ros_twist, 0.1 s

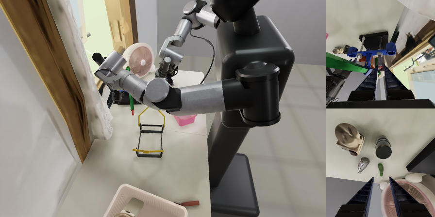R 333 -359 80, 16 -37 -92, 92 39 0, 47. L 525 -124 213, 14 -60 -79, 99 12 8, 19. Camera 215 637 828, 8 -70 -71, -99 -12 1

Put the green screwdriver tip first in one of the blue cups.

right_twist: {linear: {x: 0.000, y: 0.000, z: 0.000}, angular: {x: 0.00, y: 0.00, z: 0.00}}
right_gripper: {position: 0.047}
left_twist: {linear: {x: 0.000, y: 0.000, z: 0.000}, angular: {x: 0.00, y: 0.00, z: 0.00}}
left_gripper: {position: 0.021}
